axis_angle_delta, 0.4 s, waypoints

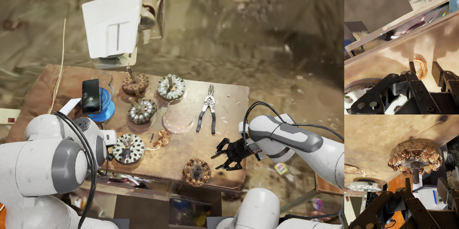R 278 -207 100, -23 73 -64, -96 -29 1, 44. L 345 281 14, -1 -1 -100, 58 82 -1, 31. Camera -34 -38 1170, 45 1 -89, -2 -100 -2

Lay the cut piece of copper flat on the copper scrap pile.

right position: -0.8 3.2 -1.7; rotation: 0.96 0.27 -0.03 8.6
left rotation: -0.99 -0.11 0.01 0.1; gripper: 0.0
